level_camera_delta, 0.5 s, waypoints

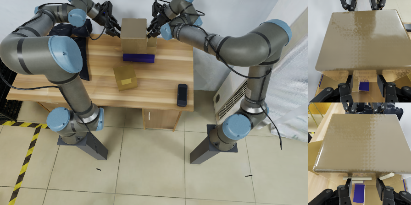R -17 828 866, -64 77 -1, -1 0 100, 51. L -187 826 866, 64 77 1, 2 0 -100, 50. Camera 1065, 2 90 44, 100 -2 0

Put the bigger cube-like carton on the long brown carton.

R507497526500503500499 L512498532500504500501
